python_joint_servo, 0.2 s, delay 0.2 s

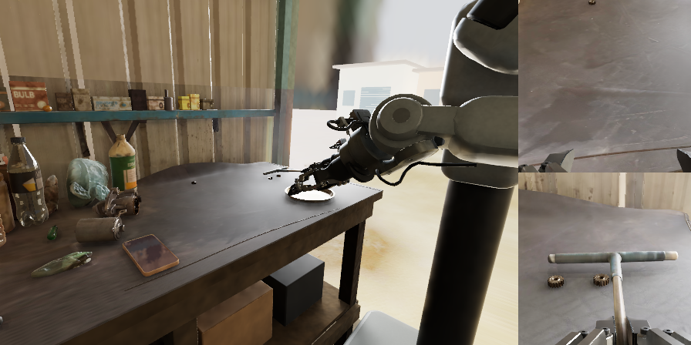R joints -35 55 -34 98 60 -4 60, 603 -135 50, 91 -8 -41, -8 -100 2, 12. L joints 117 -68 -72 -136 -23 33 32, 295 330 143, 78 -22 -59, -29 -96 -2, 89. Camera -45 863 355, 65 -71 -26, -73 -68 1
right.servo_j([-0.611, 0.959, -0.588, 1.708, 1.039, -0.064, 1.051])
right.gripper.move(0.012)
left.servo_j([2.042, -1.189, -1.256, -2.380, -0.393, 0.575, 0.564])
left.gripper.move(0.089)

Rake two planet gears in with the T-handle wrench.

right.servo_j([-0.532, 1.069, -0.603, 1.573, 1.028, -0.082, 0.984])
right.gripper.move(0.000)
